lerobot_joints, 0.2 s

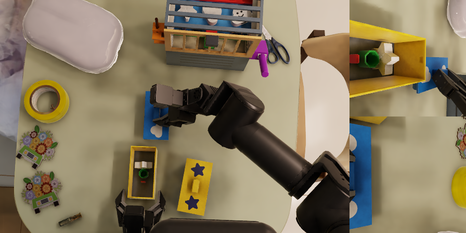R joints -36 -11 61 -73 1 32 49, 420 101 65, -1 62 -78, 100 1 -1, 34. L joints 43 23 -32 -109 13 -3 37, 206 137 33, 83 2 -56, 2 -100 0, 88. Camera 163 45 1168, 22 1 -97, 5 -100 0
{"right_j1.pos": -36.0, "right_j2.pos": -10.6, "right_j3.pos": 61.3, "right_j4.pos": -72.6, "right_j5.pos": 1.2, "right_j6.pos": 32.0, "right_j7.pos": 49.1, "right_grip.pos": 32, "left_j1.pos": 42.9, "left_j2.pos": 22.9, "left_j3.pos": -31.9, "left_j4.pos": -109.0, "left_j5.pos": 13.0, "left_j6.pos": -2.6, "left_j7.pos": 37.2, "left_grip.pos": 82}

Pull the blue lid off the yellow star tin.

{"right_j1.pos": -37.0, "right_j2.pos": -10.2, "right_j3.pos": 63.1, "right_j4.pos": -69.5, "right_j5.pos": -0.9, "right_j6.pos": 29.9, "right_j7.pos": 47.1, "right_grip.pos": 0, "left_j1.pos": 42.9, "left_j2.pos": 22.9, "left_j3.pos": -31.9, "left_j4.pos": -109.0, "left_j5.pos": 13.0, "left_j6.pos": -2.6, "left_j7.pos": 37.2, "left_grip.pos": 83}
